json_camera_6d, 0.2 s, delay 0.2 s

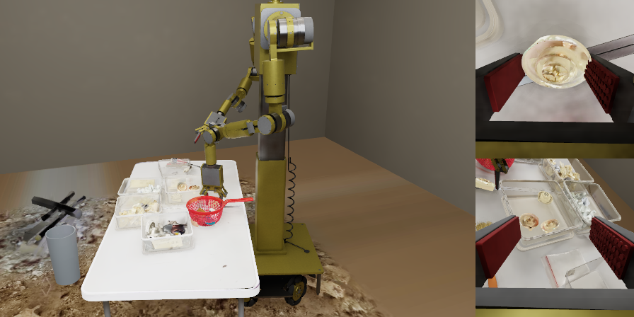R -186 -73 2164, -43 77 -48, -90 -41 15, 67. L -109 208 1949, 3 87 50, 97 9 -22, 58. Base. Camera 884, 0 -94 -34
{"right": {"position": [-0.186, -0.073, 2.164], "rotation": [0.085, -0.495, -0.865, -0.899, -0.412, 0.147], "gripper": 0.067}, "left": {"position": [-0.109, 0.208, 1.949], "rotation": [0.231, -0.489, 0.841, 0.972, 0.086, -0.217], "gripper": 0.058}, "base": [0.000, 0.000, 0.000]}

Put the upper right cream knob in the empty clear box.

{"right": {"position": [-0.186, -0.073, 2.164], "rotation": [0.086, -0.495, -0.865, -0.899, -0.412, 0.147], "gripper": 0.069}, "left": {"position": [-0.110, 0.200, 1.947], "rotation": [0.230, -0.489, 0.841, 0.973, 0.086, -0.216], "gripper": 0.052}, "base": [0.000, 0.000, 0.000]}
